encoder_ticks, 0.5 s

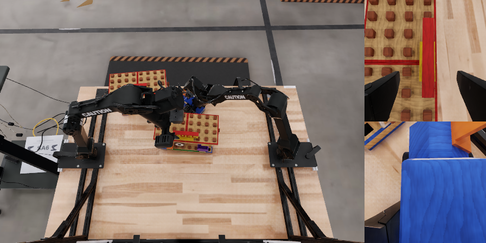R joints -30 123 83 -19 4 6, 269 -29 40, 31 39 -87, 79 -62 0, 56. L joints 3 105 121 -76 4 7, 8 34 318, -4 -50 -86, -100 9 -1, 56. Camera -296 6 1050, 42 1 -91, 0 -100 -1
1706,3451,2990,1828,2091,2120,56,2078,3239,3425,1185,2095,2128,56

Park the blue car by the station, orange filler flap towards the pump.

1703,3381,3001,1734,2095,2107,42,2078,3239,3425,1185,2095,2128,56
